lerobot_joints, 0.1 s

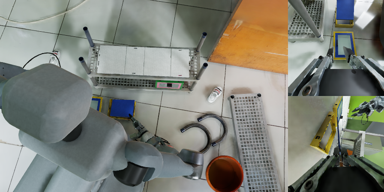R joints -41 54 -80 61 -55 -17 55, 240 -27 83, 43 88 -21, -10 28 95, 4. L joints 50 -12 53 -86 -31 -26 16, 199 317 111, 25 -62 -74, -92 -39 1, 29. Camera 1 -248 1521, 26 13 -96, 46 -89 0
{"right_j1.pos": -40.6, "right_j2.pos": 53.6, "right_j3.pos": -79.5, "right_j4.pos": 61.4, "right_j5.pos": -55.2, "right_j6.pos": -17.2, "right_j7.pos": 54.6, "right_grip.pos": 4, "left_j1.pos": 50.1, "left_j2.pos": -11.6, "left_j3.pos": 53.3, "left_j4.pos": -86.1, "left_j5.pos": -31.2, "left_j6.pos": -26.1, "left_j7.pos": 15.7, "left_grip.pos": 29}

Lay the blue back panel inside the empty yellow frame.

{"right_j1.pos": -41.3, "right_j2.pos": 55.2, "right_j3.pos": -79.3, "right_j4.pos": 58.7, "right_j5.pos": -54.8, "right_j6.pos": -16.9, "right_j7.pos": 55.7, "right_grip.pos": 0, "left_j1.pos": 50.1, "left_j2.pos": -11.6, "left_j3.pos": 53.4, "left_j4.pos": -86.1, "left_j5.pos": -31.2, "left_j6.pos": -26.1, "left_j7.pos": 15.7, "left_grip.pos": 30}
